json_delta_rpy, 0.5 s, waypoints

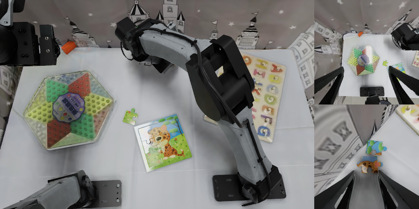R 429 -26 26, 39 -46 -80, -79 -61 -5, 51. L 271 271 314, 47 0 -88, 0 -100 0, 98. Camera 10 38 684, 35 -3 -94, -4 -100 1

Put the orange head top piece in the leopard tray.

{"right": {"position": {"x": -0.3, "y": -8.9, "z": -7.3}, "rotation": {"roll": -1.7, "pitch": -0.1, "yaw": -0.7}}, "left": {"position": {"x": 0.0, "y": 0.1, "z": 0.1}, "rotation": {"roll": 0.0, "pitch": 0.0, "yaw": 0.1}}}
